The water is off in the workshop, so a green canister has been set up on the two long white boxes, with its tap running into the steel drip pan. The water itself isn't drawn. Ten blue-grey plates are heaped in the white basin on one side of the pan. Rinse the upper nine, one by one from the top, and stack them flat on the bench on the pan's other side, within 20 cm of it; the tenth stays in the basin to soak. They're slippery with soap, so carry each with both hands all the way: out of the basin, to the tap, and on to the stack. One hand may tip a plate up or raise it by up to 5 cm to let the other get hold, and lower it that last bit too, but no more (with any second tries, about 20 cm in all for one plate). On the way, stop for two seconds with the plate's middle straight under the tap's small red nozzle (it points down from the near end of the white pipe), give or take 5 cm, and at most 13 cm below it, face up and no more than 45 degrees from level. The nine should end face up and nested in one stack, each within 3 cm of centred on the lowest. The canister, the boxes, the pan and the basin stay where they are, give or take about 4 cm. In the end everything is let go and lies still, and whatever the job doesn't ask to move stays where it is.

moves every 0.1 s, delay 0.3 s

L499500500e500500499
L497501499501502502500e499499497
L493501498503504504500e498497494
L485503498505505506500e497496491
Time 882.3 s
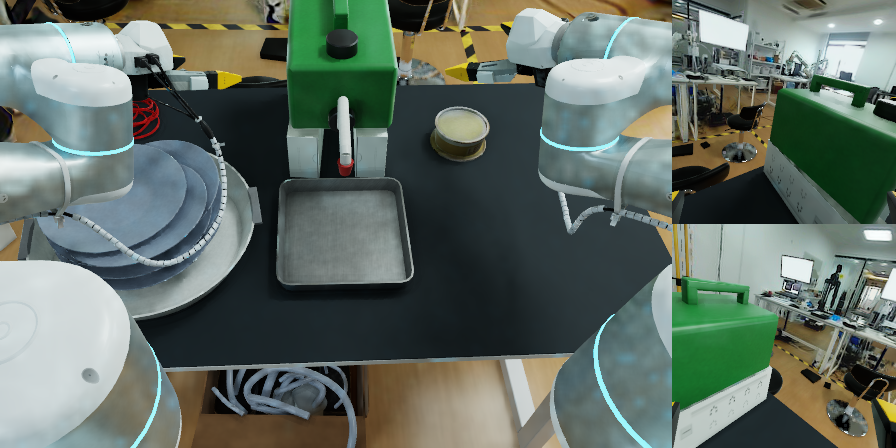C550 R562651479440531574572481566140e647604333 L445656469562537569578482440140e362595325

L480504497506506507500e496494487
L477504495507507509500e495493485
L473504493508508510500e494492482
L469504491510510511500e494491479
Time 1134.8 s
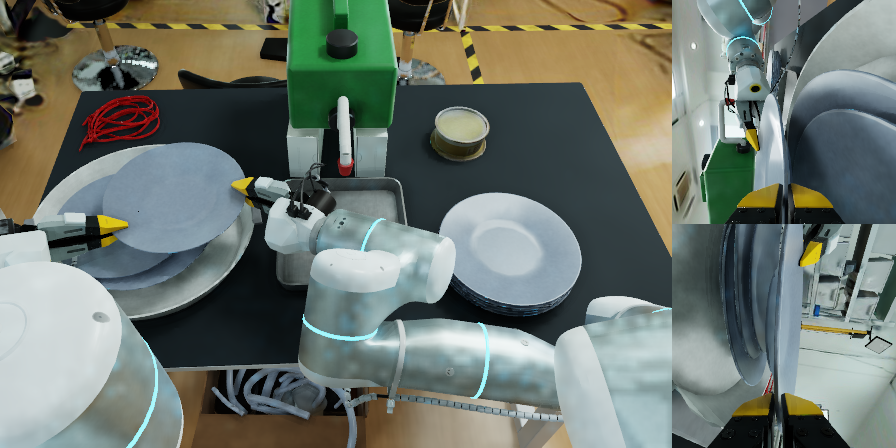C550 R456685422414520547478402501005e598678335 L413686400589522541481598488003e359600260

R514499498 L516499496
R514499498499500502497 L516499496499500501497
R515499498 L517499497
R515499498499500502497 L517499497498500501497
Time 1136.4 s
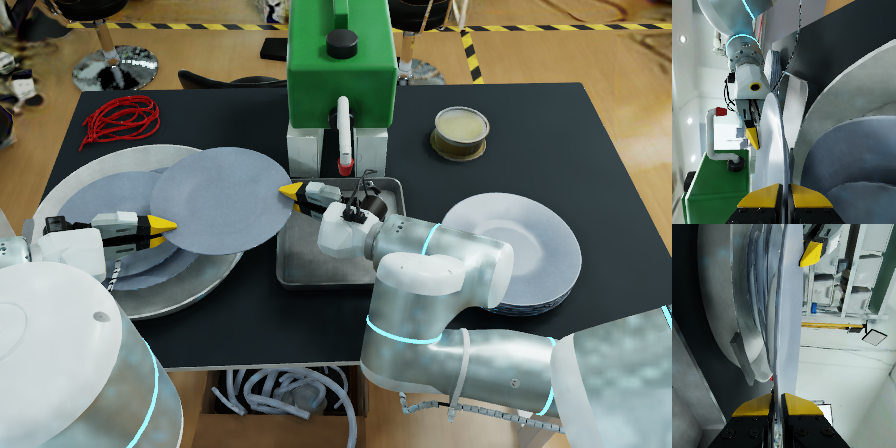C550 R477686420413518546482402505004e618671323 L434684399587528541477596483003e360600259

R513499500 L514501497
R516498499 L518501496
R516499500500499501497 L518501496
R516499500 L518501497
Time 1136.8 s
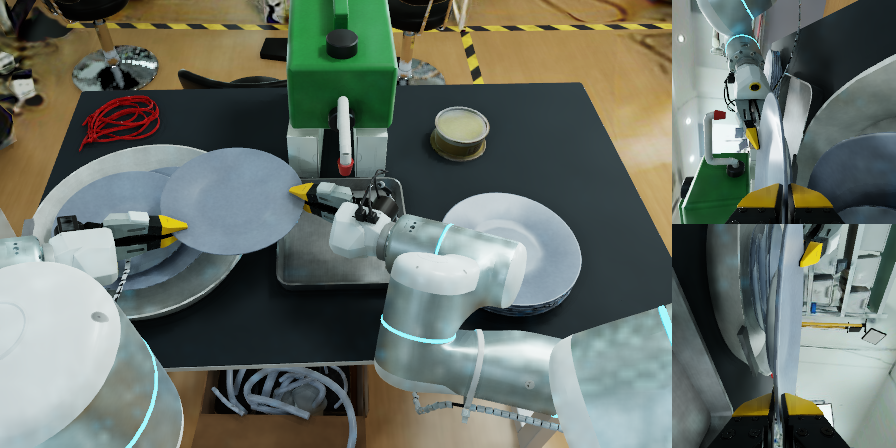C550 R481686420413518545482402506004e622668320 L439684398587528541477596483003e359601259

R516499501 L519501497
R516498501 L519501496499500499497
R516498500 L519501496
R512498500 L514500496
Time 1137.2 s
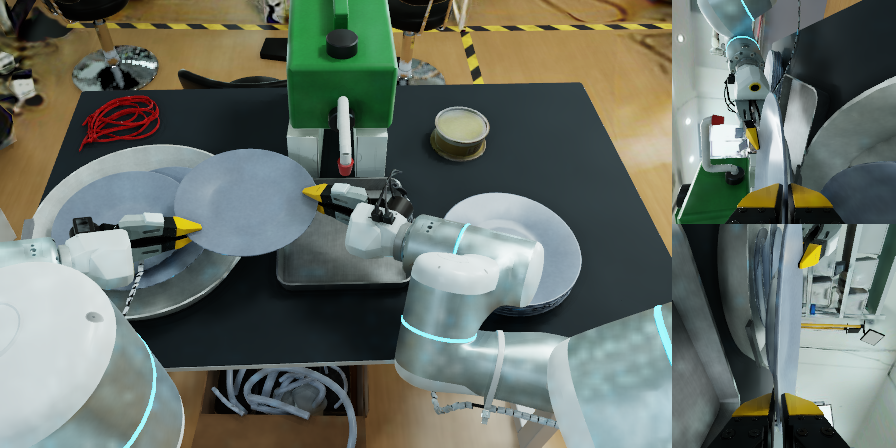C550 R487686419412518544483402506005e627664316 L445684398587528541477596483003e359603260

R511498500 L514500496500500500497
R513499501 L516501497
R516499500501499500497 L519501496
R516498500 L519501496499500499497
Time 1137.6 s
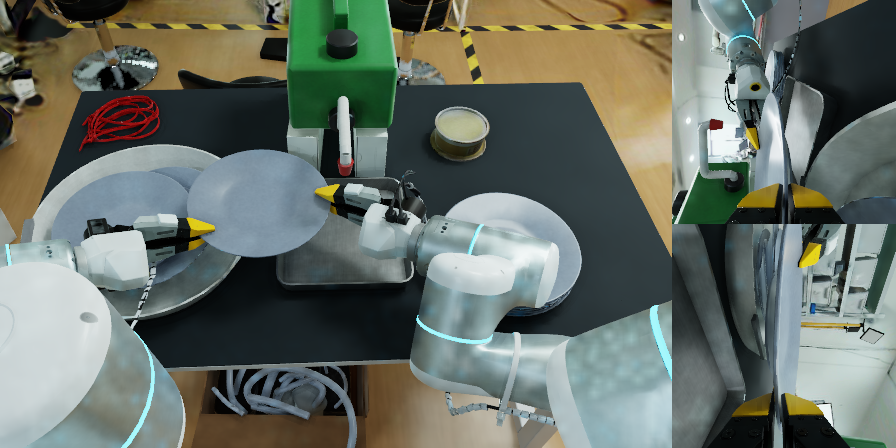C550 R492686419412518544483402506005e631661313 L450684397587528541477596483003e359605261

R516498500 L519500496
R516498500 L518500496
R516498500 L519501496500500500497e501513502
R516499501500499500497 L519501496e501514502
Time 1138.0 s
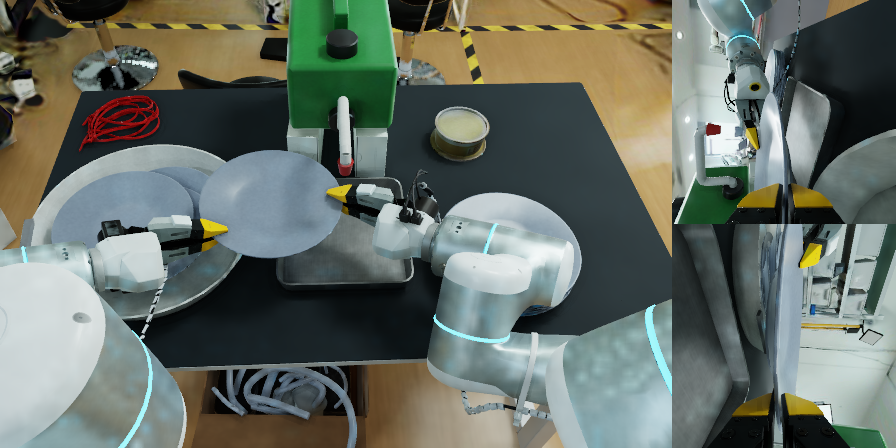C550 R498686419412518543483402505005e635657309 L456684397586528542477596483003e359608262

R511498501 L514501496
R511498500 L514500496500500499497
R513498500 L516501496
R516498500 L519501496
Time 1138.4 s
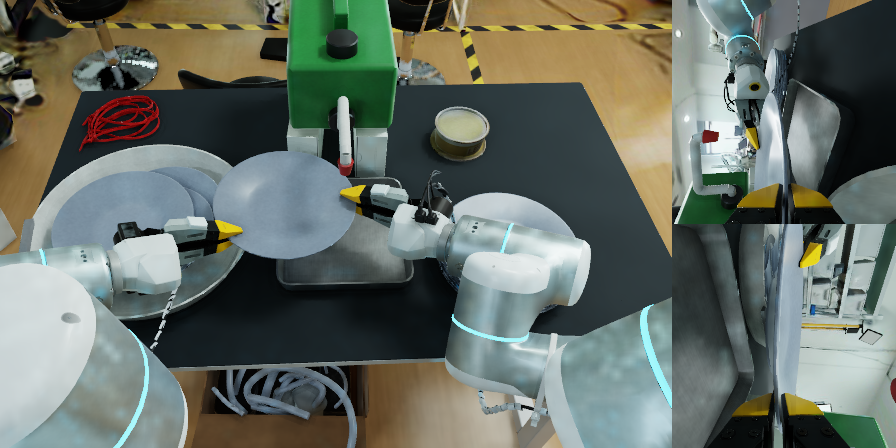C550 R503686419411518542482402505004e639653306 L461684396586528543477596483003e359613263

R516498500 L519500496
R516498500 L519500496499500500497
R516498500 L519500496
R516498500501499501497 L519500496
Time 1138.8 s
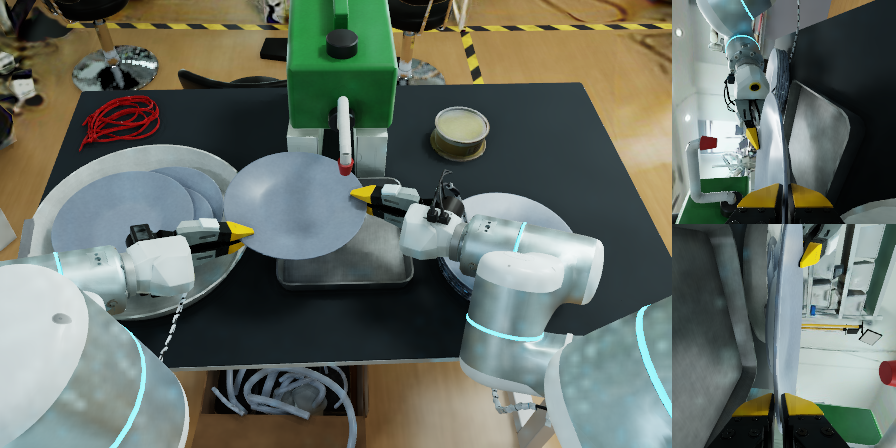C550 R508686419411518542482402505004e642649303 L466685396585528544477596483003e359617265

R516498500 L519501496500500499497
R512499501 L514501496
R511500500 L513501496
R511499500 L513501497
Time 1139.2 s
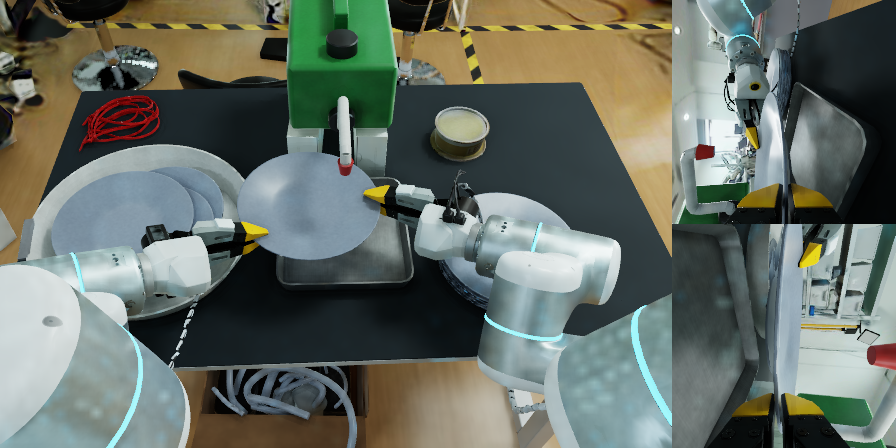C550 R514686419411517541483402505005e645645299 L472684396585529544477596482003e359620268

R512499500e506489495 L515501497
R511499500 L513501497
R510498500 L512500496
R509498500 L511500497
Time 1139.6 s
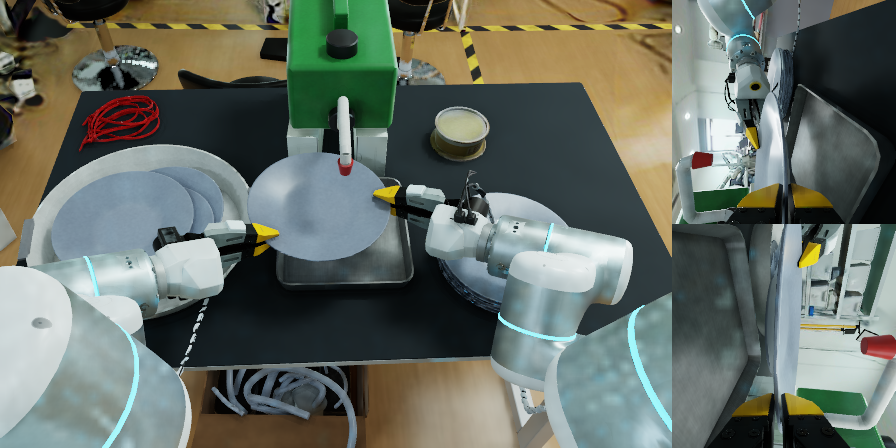C550 R518686418411517541483402505005e646642296 L476685395585528545478596482003e360624270

R508499500 L511501497
R508499501 L510501497
R507499501 L509500497
R506499500 L508500497
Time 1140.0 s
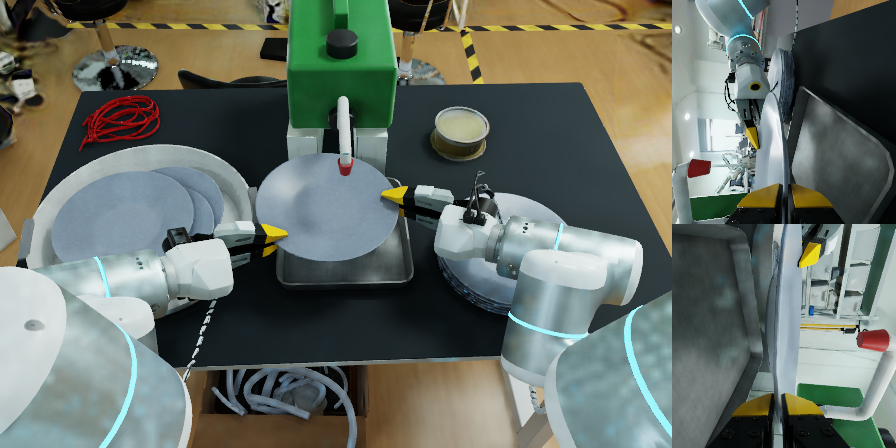C550 R521686418411517541483402505005e648639295 L480685395585528545478596482003e360627273

R506499500 L508501497
R506499500 L508501497
R505499501 L508500497
R505499501 L507500497
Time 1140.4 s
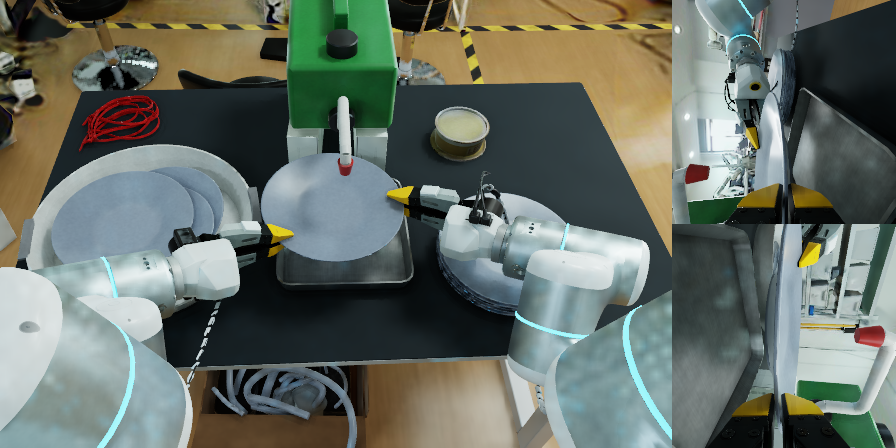C550 R523686418411517541483402505005e649637293 L482685395585528545478596482003e360629275

R505499500 L507500497
R505499500 L508501497
R505499500 L508501497
R505499500 L507500497
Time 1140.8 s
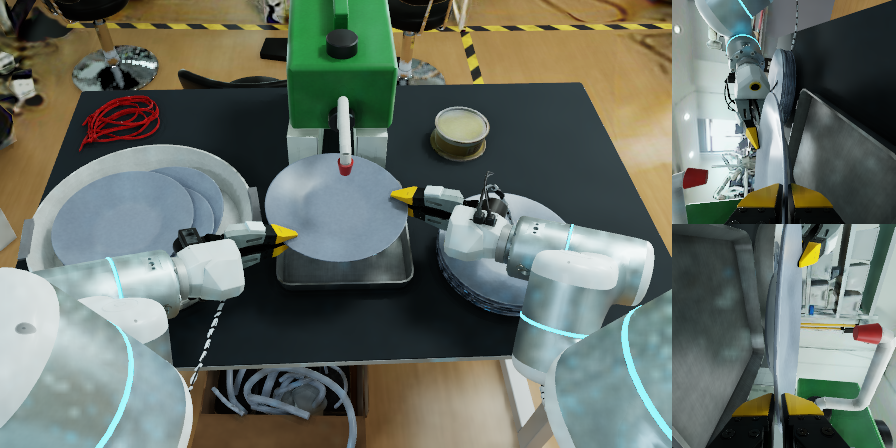C550 R525686418411517541483402505005e649636292 L484685395585528545478596482003e360630276

R505499500 L507500497
R505499501500499500497 L507500497e503507500
R505499501 L507500497e503507499
R502499500 L504502497
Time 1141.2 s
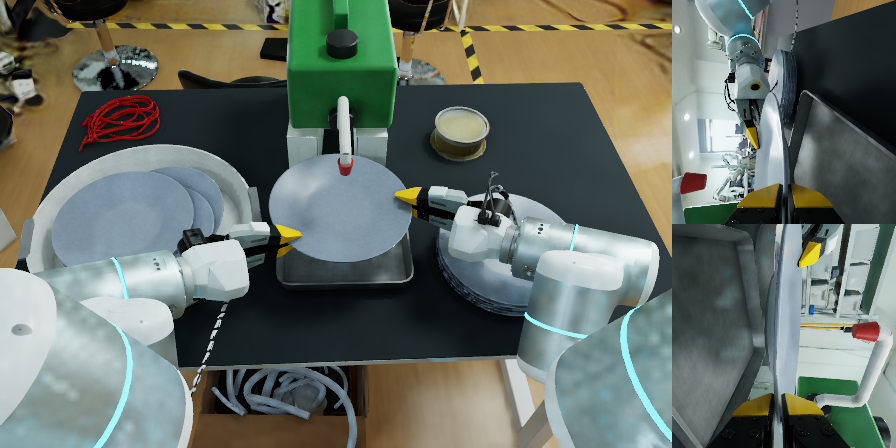C550 R527686418411517542483402505005e649635291 L485685395585528545478596482003e361631277

L502502497
L501502497
L501502497
L501502497
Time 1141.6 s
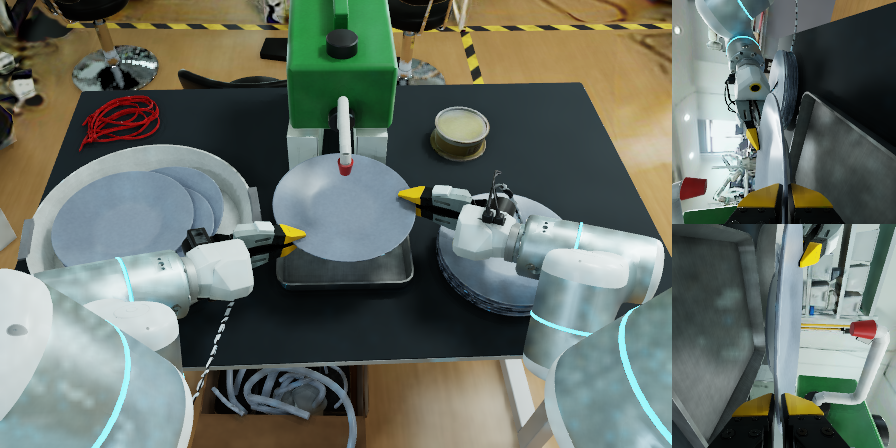C550 R528686418410518541483402505005e650633291 L487684395585528545478596482003e361633277

L501502498
L501502498
L501501498
L501501498
L501501498
L501501498
L501501498
L501501498
L501501499
L501501499
L501501499
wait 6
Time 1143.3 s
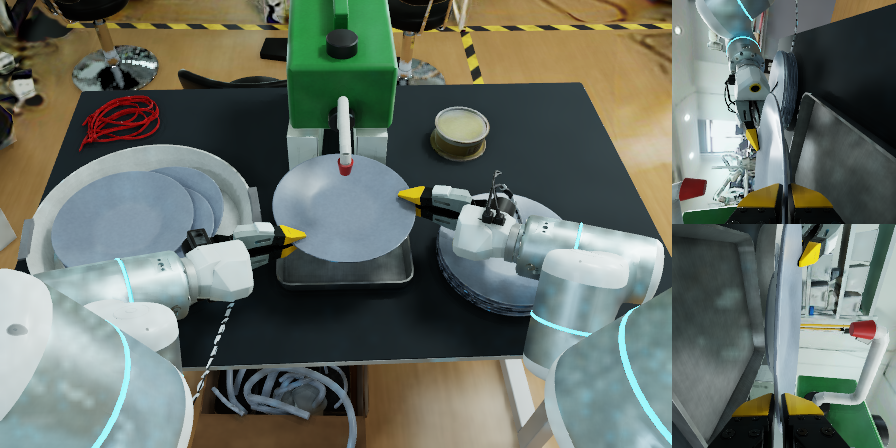C550 R528686418410518541483402505005e650634291 L487684394585528544478596482003e361633277

hold
hold
hold
hold
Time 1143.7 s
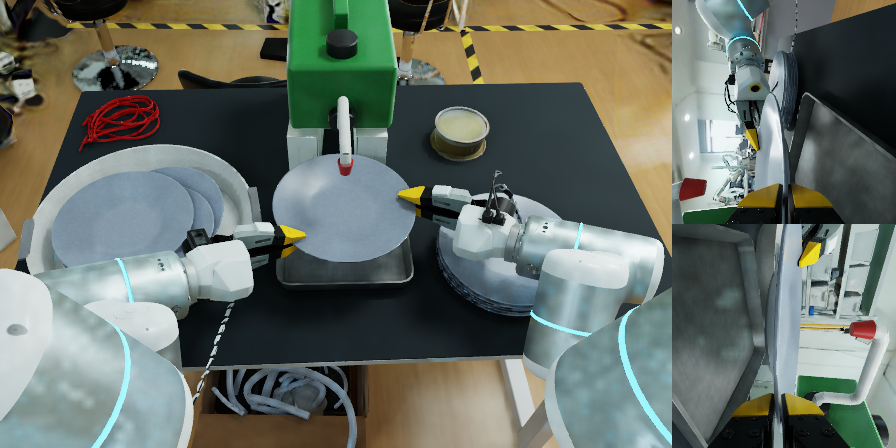C550 R528686418410518541483402505005e650634291 L487684394585528544478596482003e361633277

hold
hold
hold
hold
